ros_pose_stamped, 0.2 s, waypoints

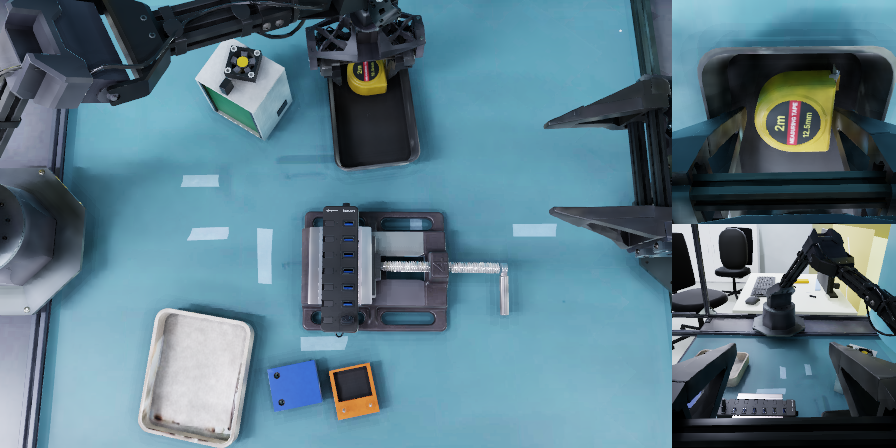R 2 -181 322, 0 100 3, 100 0 3, 70. L 241 -14 29, -2 2 -100, 10 -99 -2, 62. Camera -152 4 806, 22 3 -98, 0 -100 -3
right_pose: {position: {x: 0.0019, y: -0.1808, z: 0.3219}, orientation: {x: -0.487, y: -0.499, z: -0.514, w: 0.499}}
right_gripper: {position: 0.0696}
left_pose: {position: {x: 0.2408, y: -0.0137, z: 0.0287}, orientation: {x: -0.999, y: -0.051, z: 0.007, w: 0.009}}
left_gripper: {position: 0.0624}

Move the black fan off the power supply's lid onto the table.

right_pose: {position: {x: 0.0019, y: -0.1806, z: 0.3219}, orientation: {x: -0.488, y: -0.499, z: -0.514, w: 0.499}}
left_pose: {position: {x: 0.2424, y: -0.0158, z: 0.0736}, orientation: {x: -0.999, y: -0.049, z: 0.002, w: -0.005}}
left_gripper: {position: 0.0623}
